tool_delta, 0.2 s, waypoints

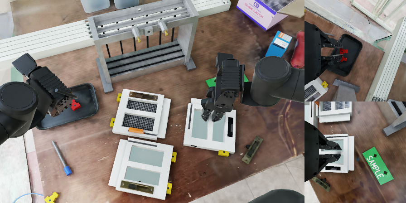R 202 761 323, -1 100 0, 98 1 -17, 16. L -297 710 335, -25 94 23, 69 0 73, 29. Camera 783, 0 89 45, 100 0 0

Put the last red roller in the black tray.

R500500500500500500484 L509497505501500498471
